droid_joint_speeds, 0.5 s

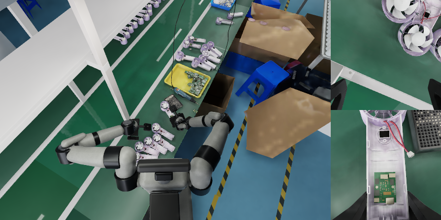R joints -75 26 -114 -85 100 -5 19, 450 -71 71, 55 29 -78, 48 -88 2, 40. L joints -53 73 -74 -141 -7 58 -57, 312 187 153, 3 1 -100, -100 -1 -3, 89. Camera -134 -6 1245, 49 -1 -87, -2 -100 0

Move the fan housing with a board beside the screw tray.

[0.03, -0.35, 0.07, 0.49, 0.15, 0.15, -0.17, 0.67, 0.00, 0.00, 0.00, 0.00, 0.00, 0.00, 0.00, 0.01]
